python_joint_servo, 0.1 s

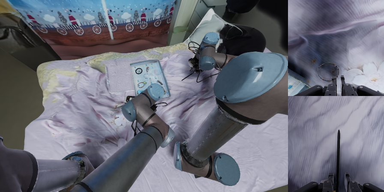R joints 64 -63 102 -133 -94 43, 605 -456 82, 4 -11 -99, 93 36 0, 24. L joints 32 -80 121 -116 -73 -100, 390 58 87, 12 38 -92, -66 72 21, 9. Camera 163 37 785, 40 -9 -91, -21 -98 0
right.servo_j([1.111, -1.106, 1.773, -2.323, -1.647, 0.751])
right.gripper.move(0.024)
left.servo_j([0.561, -1.388, 2.120, -2.026, -1.276, -1.748])
left.gripper.move(0.009)

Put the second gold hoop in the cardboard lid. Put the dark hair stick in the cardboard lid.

right.servo_j([1.106, -1.059, 1.792, -2.382, -1.644, 0.752])
left.servo_j([0.560, -1.369, 2.141, -2.061, -1.277, -1.756])
